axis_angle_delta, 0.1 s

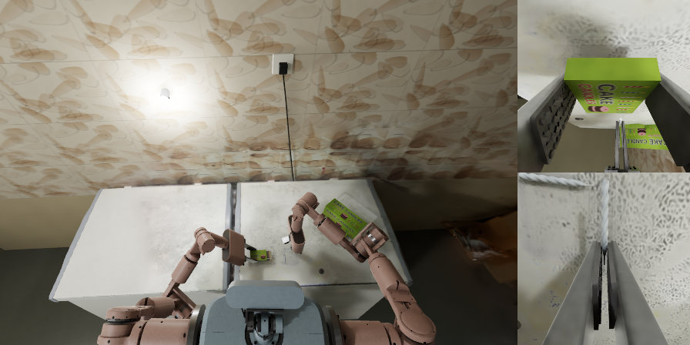R 454 -152 35, 0 -3 -100, 99 15 -1, 3. L 412 48 33, 5 -66 -75, 100 8 0, 51. Camera -118 5 1244, 66 1 -75, 1 -100 -1

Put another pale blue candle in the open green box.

right position: -0.9 4.9 1.7; rotation: -0.55 -0.37 -0.75 3.3; gripper: 0.0
left gripper: 4.8
